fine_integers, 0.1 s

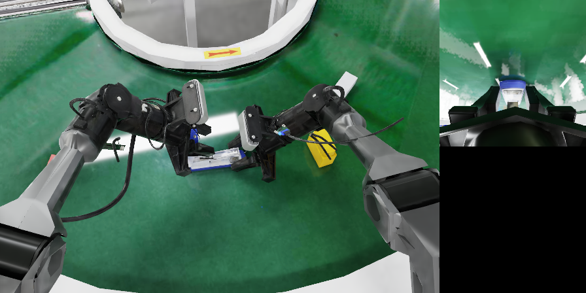R 447 -65 16, -2 70 -71, -100 -5 -2, 34. L 441 -2 102, 8 -67 -74, 100 5 7, 30. Camera 35 6 829, 47 -4 -88, -9 -100 0
44697,-6505,1614,-18124,17166,7263,3449,44051,-240,10151,17415,17883,-6034,3045

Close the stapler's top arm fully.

44209,-5534,1579,-18119,17106,7689,0,43686,-3601,6784,17084,18370,-6494,2484
